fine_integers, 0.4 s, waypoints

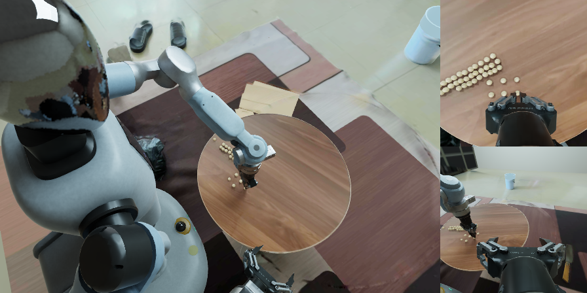R 307 -323 266, 79 23 -57, 27 -96 -1, 104. L 422 -18 16, 0 0 -100, -9 -100 0, 10. Camera 83 -387 1152, 26 44 -86, 86 -51 0
30662,-32271,26602,-26434,-3587,-13828,10360,42188,-1844,1645,31373,-1392,16,997

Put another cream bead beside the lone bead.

30663,-32271,26602,-26434,-3587,-13828,10360,42258,-1820,1581,31374,-1533,19,2497
